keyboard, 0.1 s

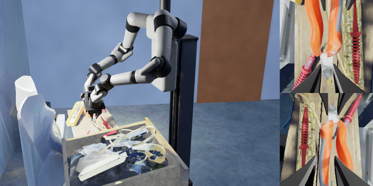R -266 711 1688, 23 75 -62, -94 0 -34, 31. L -244 716 1584, -13 92 37, 94 -1 34, 19. Base. Camera 831, 0 34 94, 100 0 0

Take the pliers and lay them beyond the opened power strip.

R> a4 r7 w7 L> x19
